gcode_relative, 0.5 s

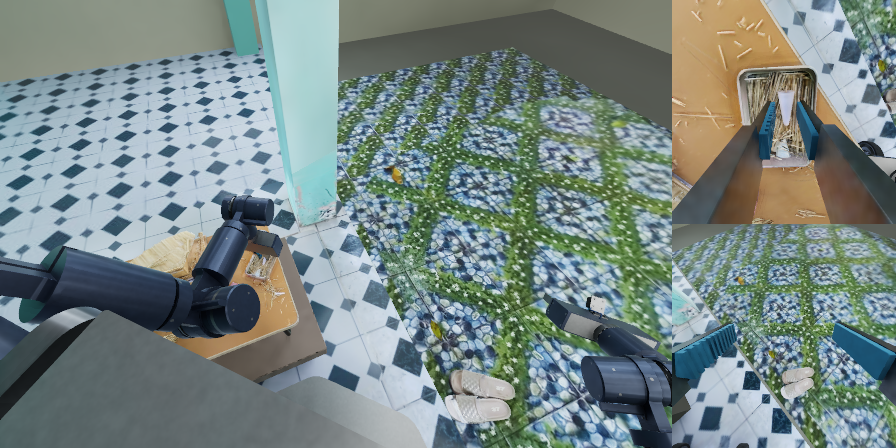R 634 -404 168, 74 0 -68, 0 -100 -1, 92. L 529 439 34, 18 2 -98, 13 -99 0, 20. Base. Head 22 52. Camera 145 29 860, 57 23 -79, 38 -93 1

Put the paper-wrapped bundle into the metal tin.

T1 G91 G1 X0.0 Y0.0 Z0.0 A0.0 B0.0 C0.0 S91.6
T2 G91 G1 X3.8 Y31.1 Z66.3 A0.2 B-0.1 C15.8 S19.4
